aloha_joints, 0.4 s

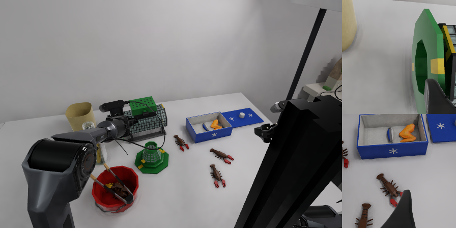R joints -12 39 -37 18 41 -18, 237 -292 242, 79 1 -61, 1 -100 -1, 74. L joints -22 106 -70 77 22 -94, 502 190 142, 81 8 -57, 11 -99 2, 21. Camera -143 116 650, 78 -18 -60, -22 -98 0
[-0.382, 1.855, -1.223, 1.340, 0.390, -1.641, 0.21, -0.211, 0.681, -0.649, 0.309, 0.713, -0.320, 0.74]

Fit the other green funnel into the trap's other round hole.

[-0.695, 1.879, -1.396, 0.926, 0.913, -1.629, 0.60, -0.211, 0.681, -0.649, 0.309, 0.713, -0.320, 0.75]
